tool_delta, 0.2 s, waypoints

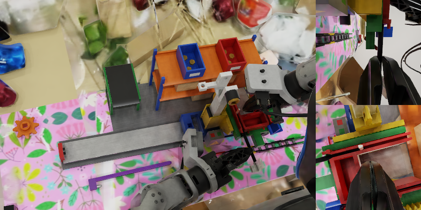R 239 622 316, -51 86 -1, -2 0 100, 0. L 229 631 226, 86 5 50, 6 -100 1, 5. Camera 715, 9 89 45, 100 -10 0

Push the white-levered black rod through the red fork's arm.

R500500500500500500500 L509501502499501500495
